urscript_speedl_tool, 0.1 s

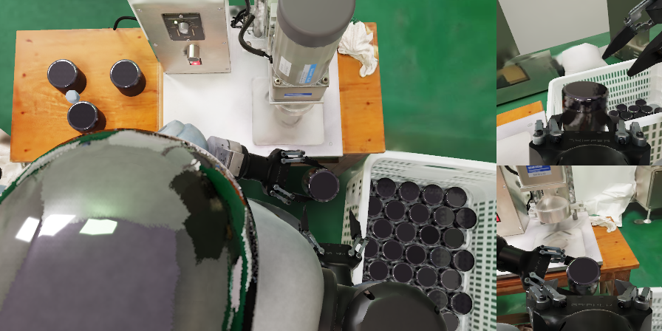R 147 887 57, 0 53 85, 99 10 -7, 84. L 143 956 116, 90 41 -16, -27 21 -94, 63. Camera 1461, 0 99 16, 100 0 0

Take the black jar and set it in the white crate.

speedl(in_tool([-0.043, -0.005, 0.127, -0.02, -0.36, 0.05]), a=5) # right
rq_move(47) # right
speedl(in_tool([0.000, 0.000, 0.000, 0.00, 0.00, 0.00]), a=5) # left
rq_move(144) # left
